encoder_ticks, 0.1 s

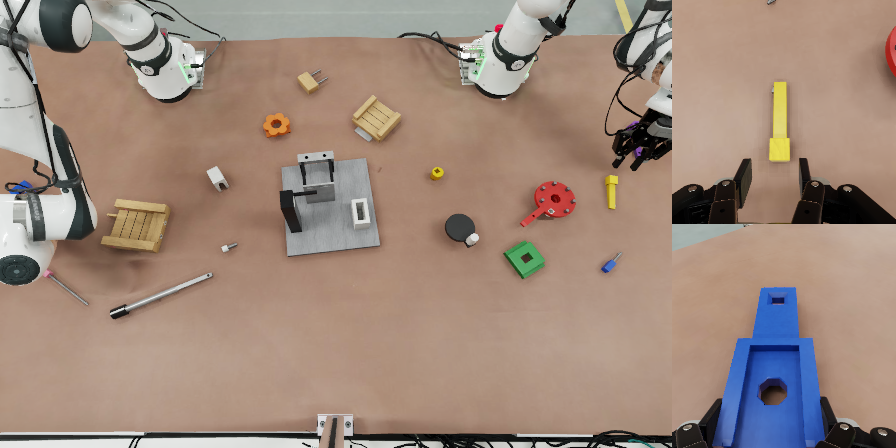R joints 10 47 -26 -100 -22 114 138, 493 -786 29, -52 -53 -67, -71 70 0, 77. L joints -127 -6 165 -153 -72 163 120, 342 800 63, 41 -8 -91, -20 -98 0, 44. Camera 827 30 932, -34 -2 -94, 0 100 -2
2166,2588,1757,911,1797,3349,3613,77,606,1980,3930,311,1226,3899,3417,44

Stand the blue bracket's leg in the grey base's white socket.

2171,2589,1751,919,1787,3329,3607,37,606,1980,3930,311,1226,3899,3417,44
